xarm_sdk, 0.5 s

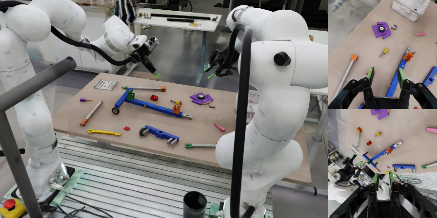R 424 -186 255, 2 66 -75, -59 -60 -54, 27. L 504 80 174, 16 -61 -78, -87 -46 19, 57. Camera -731 -326 829, 80 24 -55, 29 -96 0
right.set_servo_cartesian([424.1, -186.4, 254.7, -144.1, 22.0, -29.1])
right.set_gripper_position(279)
left.set_servo_cartesian([504.5, 80.1, 173.7, 166.6, -37.0, -54.0])
left.set_gripper_position(586)

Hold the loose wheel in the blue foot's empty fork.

right.set_servo_cartesian([439.1, -154.7, 241.0, -136.2, 37.6, -36.9])
right.set_gripper_position(282)
left.set_servo_cartesian([544.3, 21.1, 135.5, 165.9, -44.9, -69.4])
left.set_gripper_position(579)
